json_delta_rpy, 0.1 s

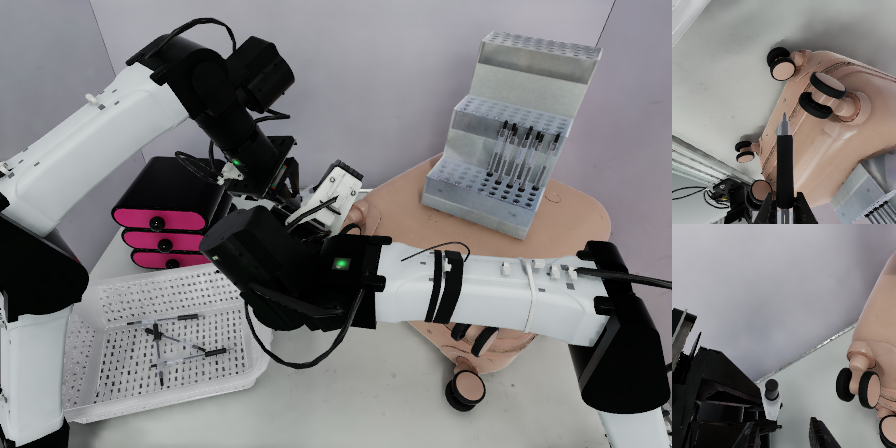R 255 55 339, 99 -5 -10, -9 -84 -54, 27. L 301 83 315, 19 -42 -89, 87 -35 35, 8. Camera -176 8 685, 76 1 -65, 3 -100 2

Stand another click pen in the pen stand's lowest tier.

{"right": {"position": {"x": 0.1, "y": 0.0, "z": -0.6}, "rotation": {"roll": -0.1, "pitch": 0.1, "yaw": 0.2}, "grip": 0.30}, "left": {"grip": 0.00}}
